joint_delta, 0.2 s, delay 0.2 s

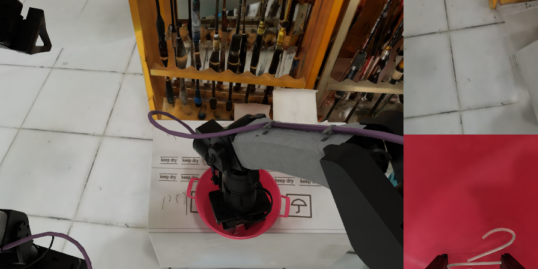R joints 53 118 74 -57 -4 23, 182 -50 17, -17 -10 -98, 50 -87 1, 27. L joints 13 74 90 -78 5 11, 275 362 312, 48 2 -88, 2 -100 -2, 90. Camera -73 -47 676, 56 16 -82, 27 -96 0

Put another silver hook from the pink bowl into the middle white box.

R471477638346507477493
